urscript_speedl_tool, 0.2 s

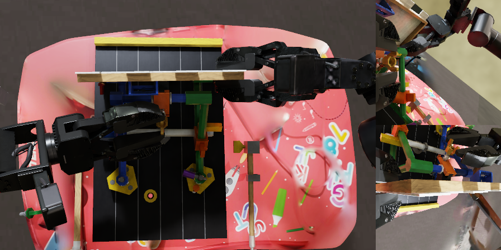R 114 673 183, -72 68 16, -3 -26 97, 15. L 3 661 90, 96 16 23, 1 80 -60, 32. Camera 858, 8 99 14, 100 -8 0

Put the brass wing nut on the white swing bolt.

speedl(in_tool([0.000, 0.000, 0.000, 0.00, 0.00, 0.00]), a=5) # right
rq_move(255) # right
speedl(in_tool([-0.011, -0.003, 0.003, 0.00, 0.00, 0.00]), a=5) # left
rq_move(203) # left
